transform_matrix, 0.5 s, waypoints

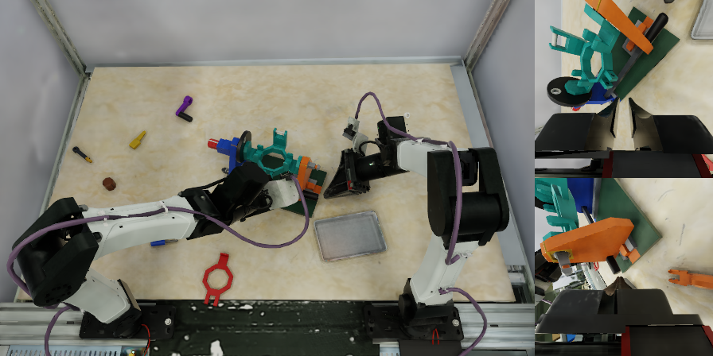R 292 -142 54, 9 82 -56, 22 -57 -79, 0. L 274 29 90, 61 -41 -68, -79 -33 -51, 18. Camera -167 -35 953, 49 4 -87, 1 -100 -4
right matrix: 0.971 0.223 0.087 0.292 0.056 -0.565 0.823 -0.142 0.233 -0.794 -0.561 0.054; gripper: 0.000
left matrix: 0.014 -0.793 0.609 0.274 -0.847 -0.333 -0.415 0.029 0.532 -0.510 -0.676 0.090; gripper: 0.018

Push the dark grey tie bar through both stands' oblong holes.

right matrix: 0.975 0.213 0.061 0.280 0.071 -0.561 0.825 -0.146 0.210 -0.800 -0.562 0.052
left matrix: -0.355 -0.381 0.854 0.308 -0.934 0.122 -0.334 0.089 0.023 -0.917 -0.399 0.055; gripper: 0.000
